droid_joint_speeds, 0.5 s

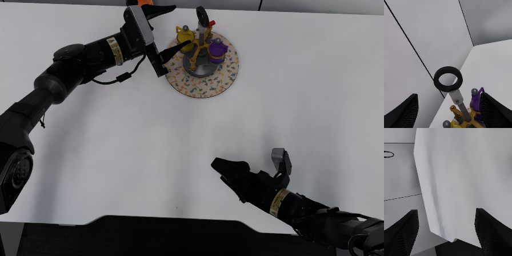R joints 20 102 -17 -41 -56 97, 261 -88 110, 50 76 -42, -23 -35 -91, 60. L joints -14 127 -92 72 -46 -31, 538 21 218, 52 -84 -18, -82 -43 -39, 68. Camera 104 -28 872, 31 1 -95, 4 -100 0

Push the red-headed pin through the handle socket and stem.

done
